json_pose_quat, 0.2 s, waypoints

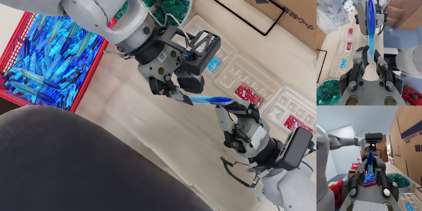R 352 -36 337, 6 82 57, 98 6 -19, 13. L 340 21 291, -6 -82 -57, -98 -5 18, 13. Camera 193 -13 972, 14 10 -98, 60 -80 0
{"right": {"position": [0.352, -0.036, 0.337], "rotation": [0.675, -0.373, -0.274, -0.574], "gripper": 0.013}, "left": {"position": [0.340, 0.021, 0.291], "rotation": [0.375, 0.670, -0.577, 0.276], "gripper": 0.013}}

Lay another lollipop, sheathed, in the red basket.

{"right": {"position": [0.351, -0.035, 0.336], "gripper": 0.000}, "left": {"position": [0.343, 0.012, 0.305], "rotation": [0.375, 0.668, -0.579, 0.279], "gripper": 0.000}}
